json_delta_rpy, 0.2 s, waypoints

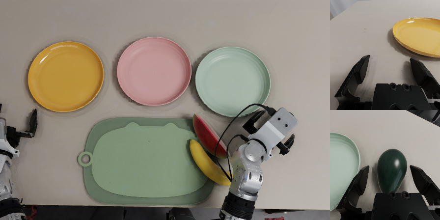R 339 -323 31, 64 -57 -52, -66 -75 0, 82. L 335 337 16, 97 -2 -25, -5 -99 -12, 82. Camera 81 -59 932, 29 2 -96, 7 -100 0

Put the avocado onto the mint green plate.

{"right": {"position": {"x": 2.0, "y": -5.9, "z": -5.7}, "rotation": {"roll": -0.7, "pitch": -0.2, "yaw": -0.3}}}
